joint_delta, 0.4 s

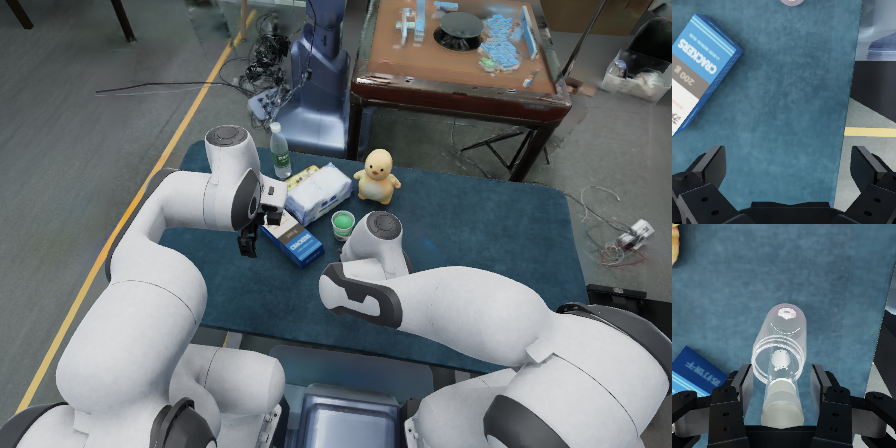R joints 21 -18 24 -160 28 153 67, 307 35 178, 10 21 -97, -100 4 -9, 41. L joints 0 -41 1 -154 0 112 44, 327 249 312, 0 -1 -100, -100 -1 0, 85. Camera -137 31 1098, 56 3 -83, 10 -99 3

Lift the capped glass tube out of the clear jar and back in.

R500510504500501513500460
